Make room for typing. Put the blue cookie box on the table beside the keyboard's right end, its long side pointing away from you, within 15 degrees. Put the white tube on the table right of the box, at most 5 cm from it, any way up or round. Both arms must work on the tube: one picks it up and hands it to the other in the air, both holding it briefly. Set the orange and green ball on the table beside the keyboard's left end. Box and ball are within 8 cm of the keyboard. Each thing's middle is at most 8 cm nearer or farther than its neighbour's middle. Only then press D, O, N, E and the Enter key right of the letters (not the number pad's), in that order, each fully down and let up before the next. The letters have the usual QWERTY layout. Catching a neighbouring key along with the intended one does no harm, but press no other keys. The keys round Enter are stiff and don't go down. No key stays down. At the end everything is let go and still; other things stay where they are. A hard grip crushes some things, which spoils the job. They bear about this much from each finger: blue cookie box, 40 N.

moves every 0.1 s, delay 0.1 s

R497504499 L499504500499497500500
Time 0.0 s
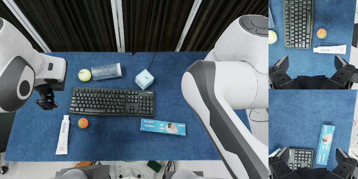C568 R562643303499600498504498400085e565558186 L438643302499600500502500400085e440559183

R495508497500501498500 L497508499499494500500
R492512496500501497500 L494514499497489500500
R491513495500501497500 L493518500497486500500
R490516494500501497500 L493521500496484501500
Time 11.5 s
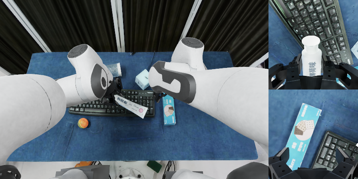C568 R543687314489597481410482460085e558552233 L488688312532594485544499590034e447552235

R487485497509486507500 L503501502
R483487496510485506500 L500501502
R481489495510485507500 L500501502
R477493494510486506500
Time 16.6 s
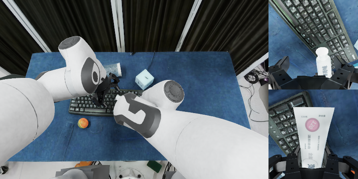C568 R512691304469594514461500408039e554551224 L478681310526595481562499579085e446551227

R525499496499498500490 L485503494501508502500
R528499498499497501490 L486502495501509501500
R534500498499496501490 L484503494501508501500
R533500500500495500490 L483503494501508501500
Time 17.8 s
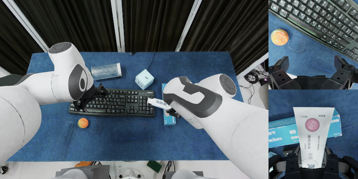C568 R551692307467594507480500402039e561550222 L461684302514595474588500548085e445551224

R531501504499495501490 L485503494500508500500
R531501504499494500490 L484502493500509501500
R531501504499494500490 L485502494500508500500
R532502504499494500490 L485503494500508500500
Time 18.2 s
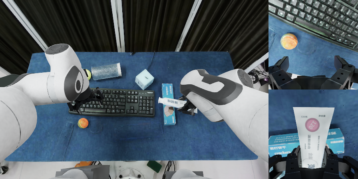C568 R565692309466594504487500401039e564551227 L455684300511595472593501537085e445551223

R531501504499494500490 L485504494500509500500
R530501504499495500490 L485504494500509500500
R531504504499495501490 L485504494500509500500
R531507504499494501490 L484505493499510500500
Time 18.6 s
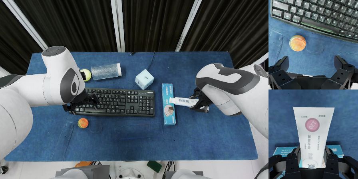C568 R577693311466594501495500400039e568551233 L450686297507595470597500523085e445551223

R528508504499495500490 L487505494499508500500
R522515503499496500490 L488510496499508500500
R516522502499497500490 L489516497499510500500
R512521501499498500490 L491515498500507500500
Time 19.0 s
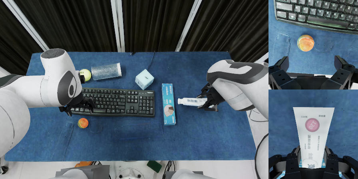C568 R587699313466594498502499400039e572553241 L445689295502594467600501509085e444551224

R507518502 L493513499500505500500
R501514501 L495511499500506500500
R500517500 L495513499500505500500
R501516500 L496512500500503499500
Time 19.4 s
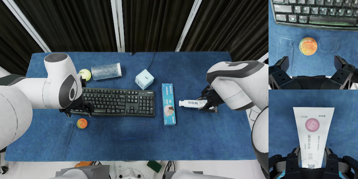C568 R589707313466594498502498400039e575556249 L443694294500594466600501501085e443551229

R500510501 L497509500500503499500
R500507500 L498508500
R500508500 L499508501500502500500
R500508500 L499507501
